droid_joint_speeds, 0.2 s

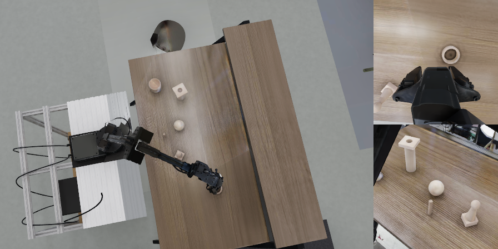R joints -34 29 -12 3 73 -42, 328 -228 75, 2 -1 -100, 8 -100 1, 50. Camera 249 -237 1323, 3 18 -98, 98 -22 -1

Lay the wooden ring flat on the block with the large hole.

[-0.04, 0.34, -0.47, -0.03, 0.12, 0.00, 0.01]
